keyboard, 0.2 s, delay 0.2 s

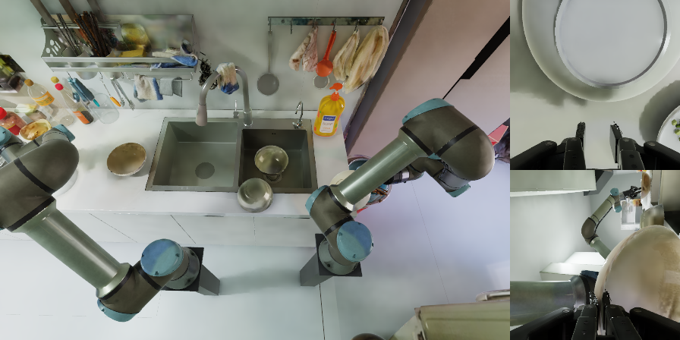R 431 930 480, -91 -30 -30, -28 95 -9, 6. L -1014 983 615, -33 92 22, -55 0 -84, 29. Camera 1229, -1 87 50, 100 2 0

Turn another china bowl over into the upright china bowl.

R> a3 r7 i1 l1 x6 L> x1
